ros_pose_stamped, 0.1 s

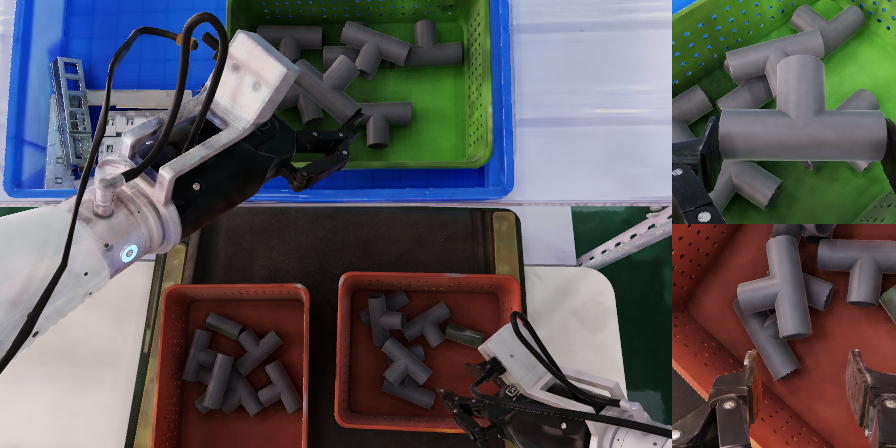R 453 -93 161, 18 48 -86, 65 -72 -26, 41. L 720 73 411, 70 -46 -54, -60 -79 -11, 76. Camera 455 18 896, 26 8 -96, 6 -100 -6
right_pose: {position: {x: 0.4528, y: -0.0930, z: 0.1608}, orientation: {x: -0.910, y: -0.317, z: -0.172, w: 0.202}}
right_gripper: {position: 0.0409}
left_pose: {position: {x: 0.7200, y: 0.0729, z: 0.4109}, orientation: {x: 0.823, y: -0.306, z: 0.467, w: 0.108}}
left_gripper: {position: 0.0760}

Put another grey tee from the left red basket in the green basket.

right_pose: {position: {x: 0.4516, y: -0.0905, z: 0.1548}, orientation: {x: -0.910, y: -0.318, z: -0.171, w: 0.202}}
right_gripper: {position: 0.0421}
left_pose: {position: {x: 0.7281, y: 0.0708, z: 0.4124}, orientation: {x: 0.823, y: -0.294, z: 0.473, w: 0.114}}
left_gripper: {position: 0.0348}
